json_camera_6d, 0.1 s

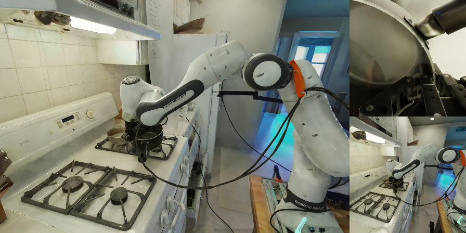R -204 126 849, -12 76 63, -55 48 -68, 5. Camera 520, 4 -94 -33
{"arm": {"position": [-0.204, 0.126, 0.849], "rotation": [0.826, 0.432, -0.362, -0.551, 0.479, -0.684], "gripper": 0.005}}

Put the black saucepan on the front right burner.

{"arm": {"position": [-0.172, 0.111, 0.869], "rotation": [0.879, 0.374, -0.296, -0.447, 0.432, -0.783], "gripper": 0.000}}
